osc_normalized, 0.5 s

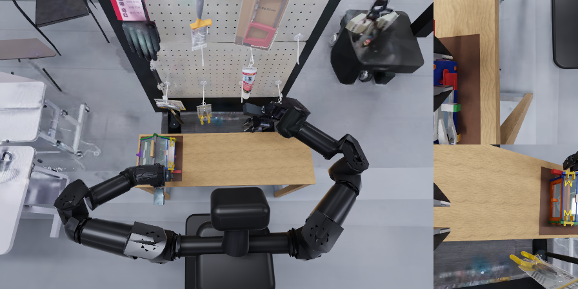R 496 -112 312, -1 50 -87, 100 3 0, 25. L 298 302 150, 18 -1 -98, 1 100 0, 30. Camera 63 48 1354, 32 -1 -95, -3 -100 0

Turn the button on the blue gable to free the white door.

[0.000, 0.000, 0.000, 0.000, 0.000, 0.000, 0.52, 0.011, -0.001, -0.077, 0.000, 0.000, 0.000, 0.44]
